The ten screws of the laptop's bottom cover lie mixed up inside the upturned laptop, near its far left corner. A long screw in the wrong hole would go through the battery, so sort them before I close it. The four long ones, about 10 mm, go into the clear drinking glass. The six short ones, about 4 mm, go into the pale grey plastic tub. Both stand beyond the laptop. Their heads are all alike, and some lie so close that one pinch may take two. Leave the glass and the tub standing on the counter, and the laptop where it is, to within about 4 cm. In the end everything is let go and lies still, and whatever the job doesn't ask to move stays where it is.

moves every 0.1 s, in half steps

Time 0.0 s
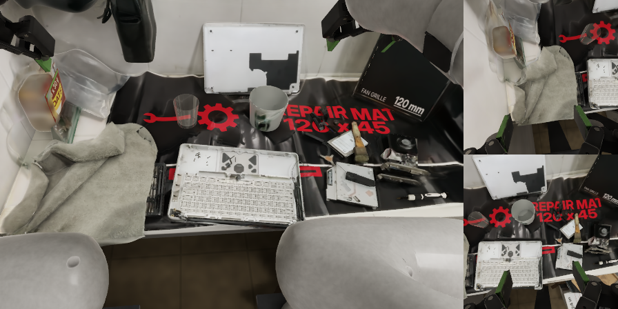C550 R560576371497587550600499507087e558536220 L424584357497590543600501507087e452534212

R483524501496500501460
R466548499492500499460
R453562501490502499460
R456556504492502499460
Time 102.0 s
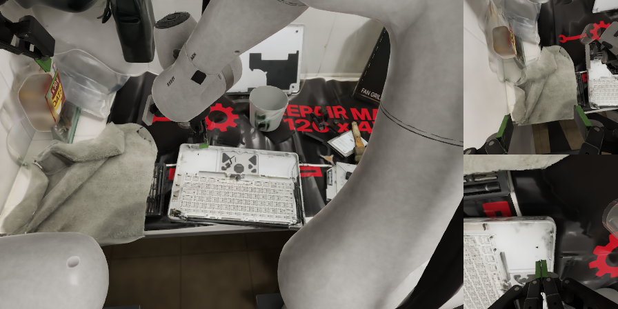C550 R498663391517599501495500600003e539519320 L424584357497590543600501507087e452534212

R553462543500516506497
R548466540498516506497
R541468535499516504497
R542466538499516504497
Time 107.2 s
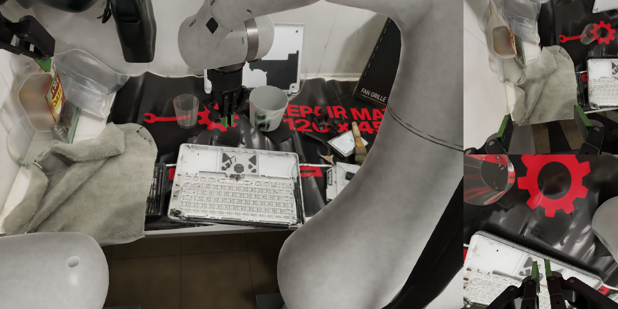C550 R509655400506599488586501552012e543518320 L424584357497590543600501507087e452534212

R455534466497516497500
R455534464496516499500
R473522480498510499500
R478518484498508499500
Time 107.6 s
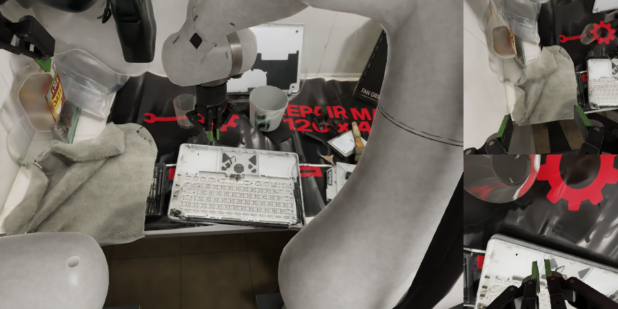C550 R502661394506599486590501543012e540520322 L424584357497590543600501507087e452534212

R479518482498510499500
R470524475498510499500
R481514487500506500500
R490508492500504500500
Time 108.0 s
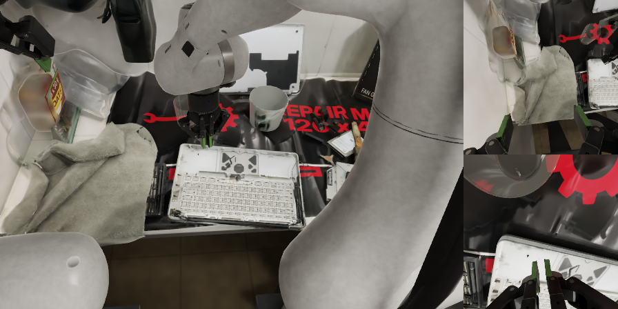C550 R497664390506599484593501538012e538521323 L424584357497590543600501507087e452534212

R490508492
R484512486498502499500
R485512489
R489510494500504500500
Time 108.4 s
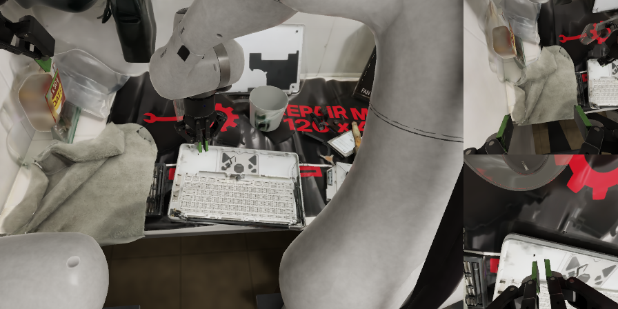C550 R495666388506598483593501536012e537522323 L424584357497590543600501507087e452534212

R491508495
R490508492
R490508492500502500500
R495506496
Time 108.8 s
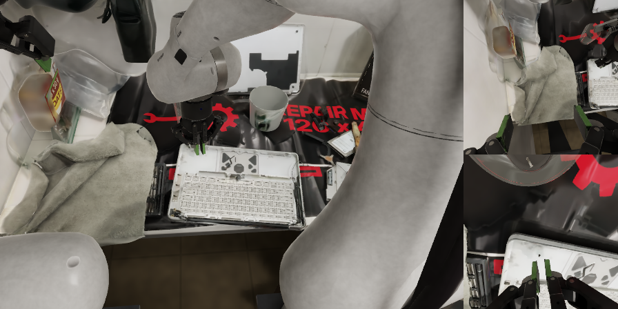C550 R493667387506598483594501535012e536522323 L424584357497590543600501507087e452534212

hold
hold
hold
R499510502
R497518501
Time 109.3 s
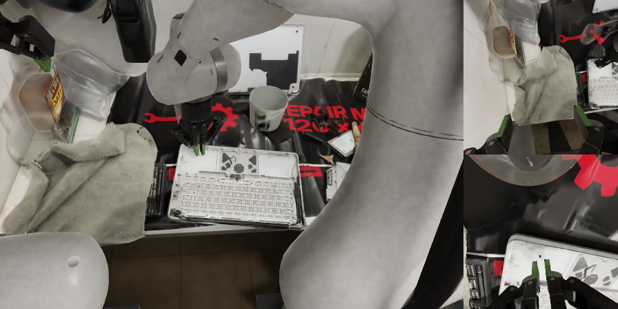C550 R493668386505598483594501535012e536522324 L424584357497590543600501507087e452534212

R499520502
R499512502
R501504503
R499504502
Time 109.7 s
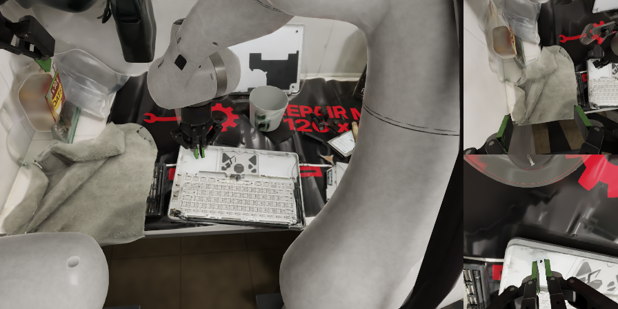C550 R493670386505598483594501534012e536523326 L424584357497590543600501507087e452534212

R501504503501500498487
R501504503501500498487
R501502503501500498489
hold
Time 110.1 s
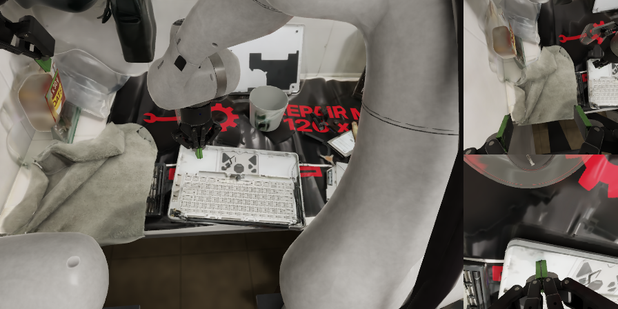C550 R493671386505598483594501534002e536523325 L424584357497590543600501507087e452534212

R501476503
R501450503
R501454498
R500482494
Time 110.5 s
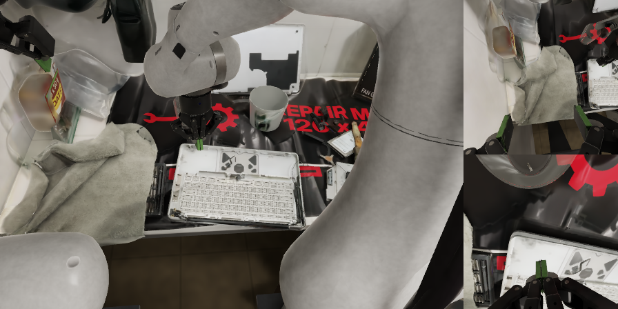C550 R493663387506598484594500534002e537521322 L424584357497590543600501507087e452534212

R499510496
R499506502
R499496502
R501496498
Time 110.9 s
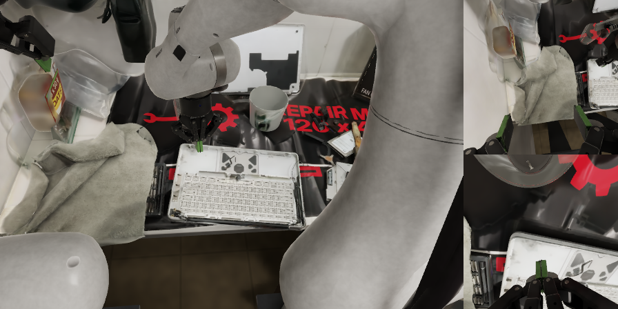C550 R493665387506598483594500534002e537521322 L424584357497590543600501507087e452534212

hold
hold
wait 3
R518488517
R538474532502502501498
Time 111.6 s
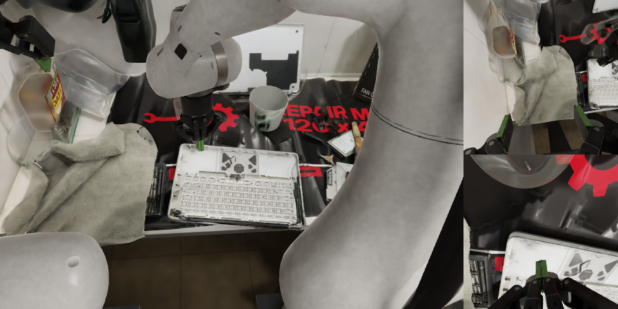C550 R495663389506599484594500534002e537521322 L424584357497590543600501507087e452534212

R551466543504504501498
R548468538
R541472535504502501498
R542472538
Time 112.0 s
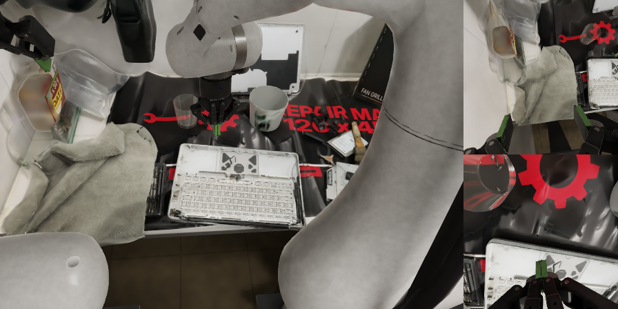C550 R505656397504599487595500532002e541519320 L424584357497590543600501507087e452534212

R546470539504502501498
R545470536504504501498
R544470538
R545470536502502501498
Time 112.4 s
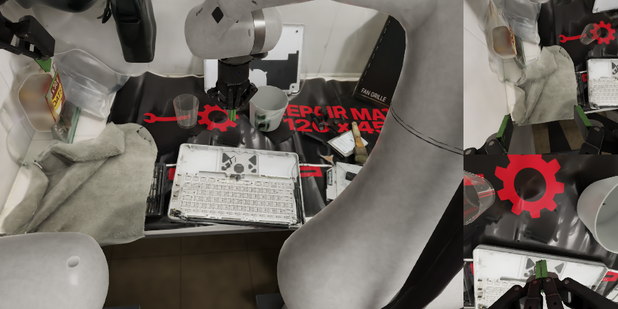C550 R515650405503599489595500530002e545517318 L424584357497590543600501507087e452534212

R543472540504504501498
R546474539
R548480540504502501498
R547484541504504501498
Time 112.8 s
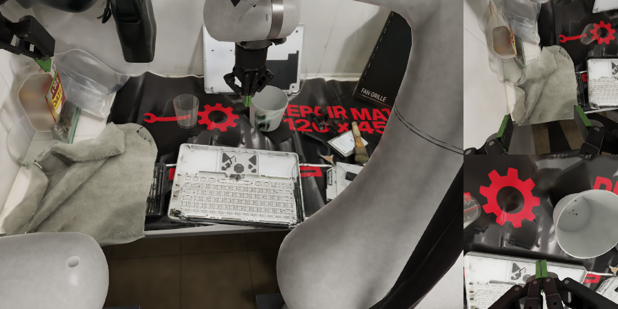C550 R525645413502600492596500527002e547517319 L424584357497590543600501507087e452534212

R548494544
R548498544504502501498
R548510546
R546518543504504501498
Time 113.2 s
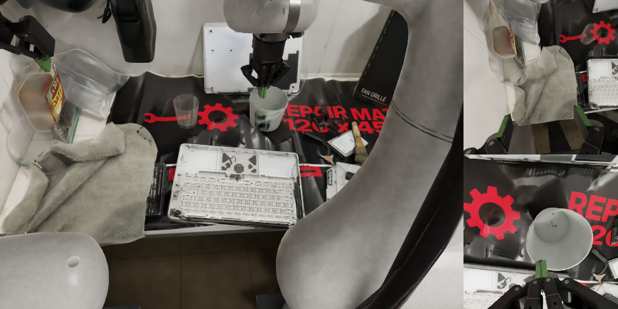C550 R535645422501600495597501525002e549519323 L424584357497590543600501507087e452534212

R535540535
R525554525504502501498
R512558515504502499498
R507550511506502500498
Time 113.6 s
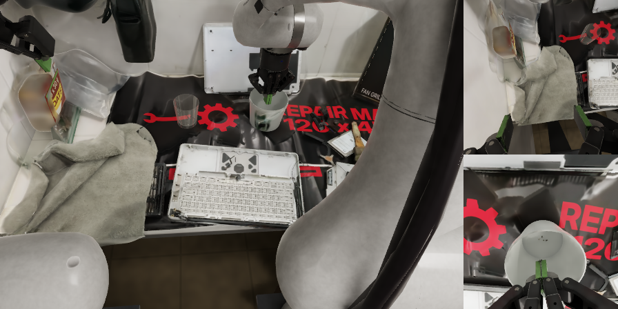C550 R539655426500600497597501524002e550524329 L424584357497590543600501507087e452534212

R504540506
R505522504
R505518504
R502518505
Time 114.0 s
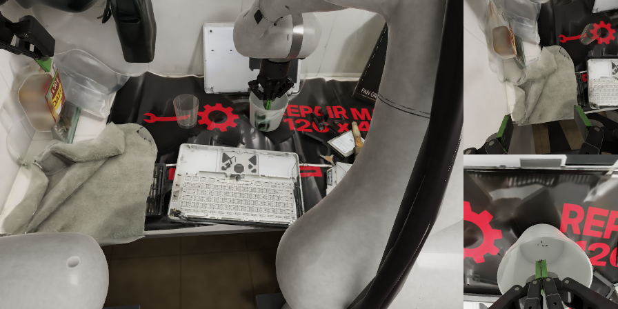C550 R540660426500600498597501523002e550525331 L424584357497590543600501507087e452534212

R504524506500502500498
R504522506
R504514506
R501512504
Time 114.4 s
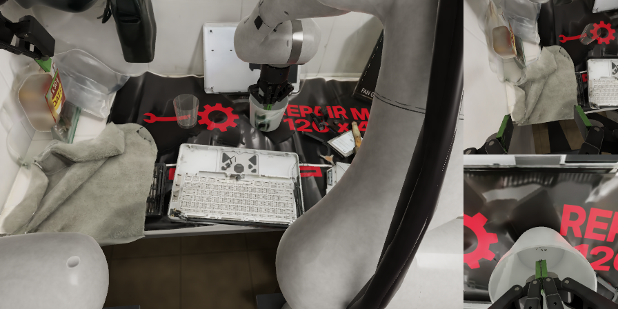C550 R541664427500600498597501522002e551527334 L424584357497590543600501507087e452534212

R501516504
R502516505
R502510505
R501502504
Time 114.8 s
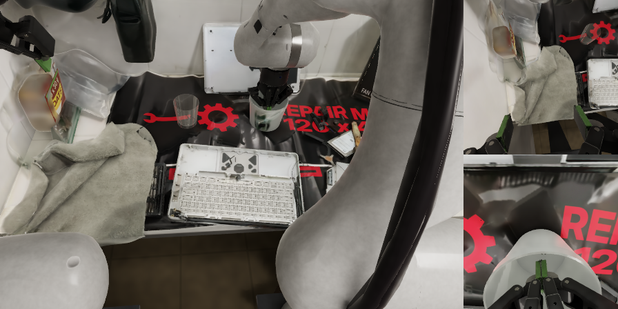C550 R541666427500600498598501522002e551528335 L424584357497590543600501507087e452534212

hold
hold
hold
R500502500503500499514
R500502500503500499511
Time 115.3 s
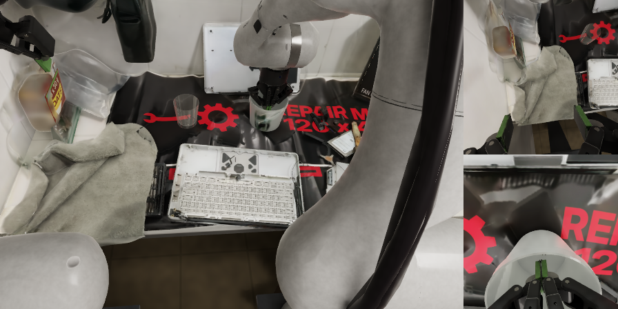C550 R541666427500600499597501522008e550528335 L424584357497590543600501507087e452534212

R502502501501500498510
R502496501
R502462501500502500500
R500430500500504500500
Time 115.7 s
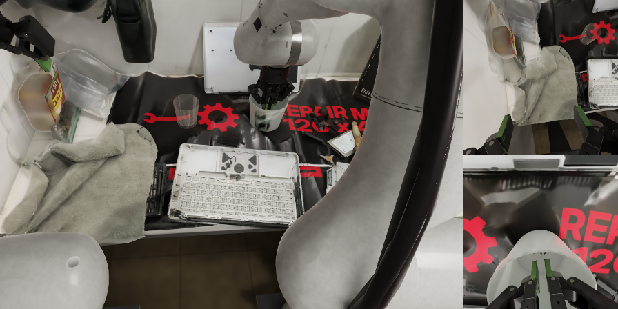C550 R541662428500600499598500521013e550527333 L424584357497590543600501507087e452534212

R496400492500506500500
R491398489500508500500
R468418470500508500500
R450432453499508502500
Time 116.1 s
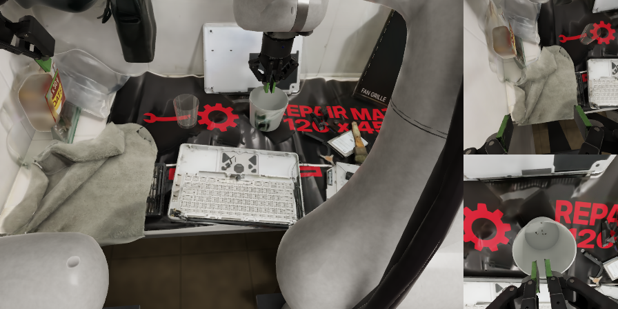C550 R537642424500600499599500516013e550519321 L424584357497590543600501507087e452534212

R436442440499508502500
R438442439500508500500
R438444439500508500500
R438446441500508500500
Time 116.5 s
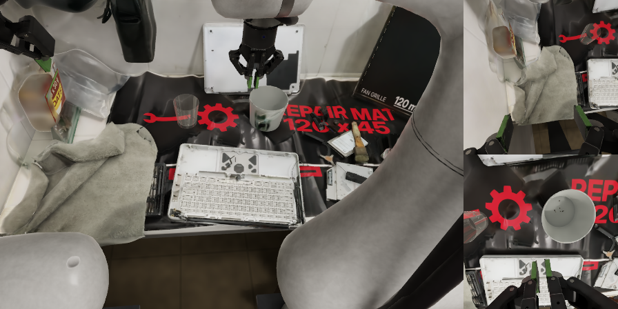C550 R524630412500600499599500510013e548513308 L424584357497590543600501507087e452534212

R465470465
R491494489
R507510504
R501506504
